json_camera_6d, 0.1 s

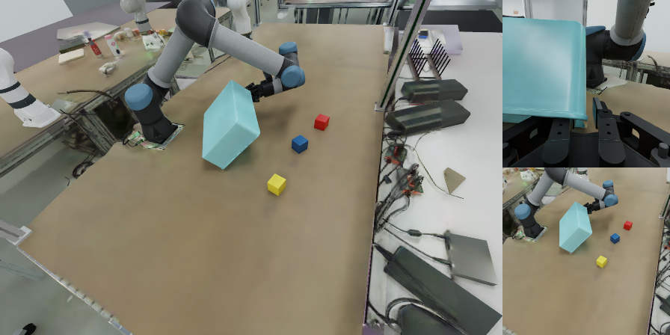R -51 -333 993, -96 28 8, -17 -77 62, 20. Camera 667, -11 -65 -76
{"arm": {"position": [-0.051, -0.333, 0.993], "rotation": [-0.236, -0.576, -0.783, -0.173, -0.768, 0.617], "gripper": 0.020}}

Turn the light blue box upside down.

{"arm": {"position": [-0.001, -0.319, 1.015], "rotation": [-0.371, -0.535, -0.759, -0.178, -0.761, 0.624], "gripper": 0.031}}
